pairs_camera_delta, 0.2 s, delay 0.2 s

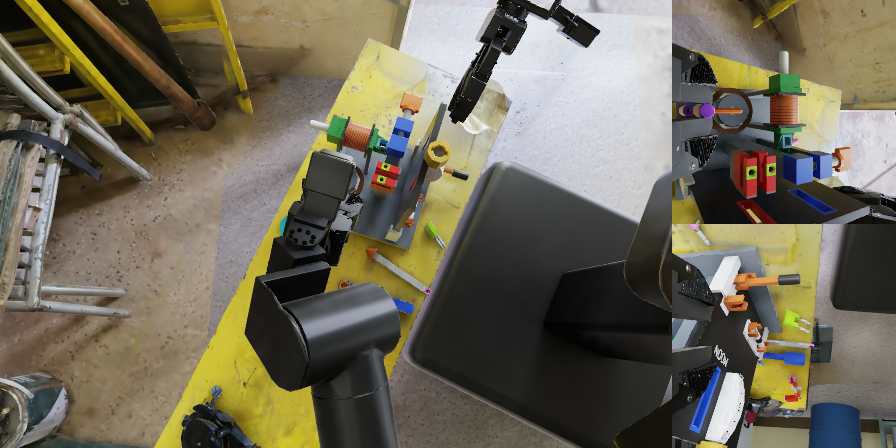R 201 -184 791, -38 82 43, -17 40 -90, 24. L -1 -44 733, 19 -41 89, 95 31 -6, 13. Camera 913, 0 -20 -98

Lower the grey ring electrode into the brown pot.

R: position x=-15 y=-27 z=-4 rotation rx=-15.5 ry=-4.1 rz=-0.2 grip=+1 | L: position x=+0 y=+0 z=+0 rotation rx=+0.0 ry=+0.1 rz=-0.1 grip=-13
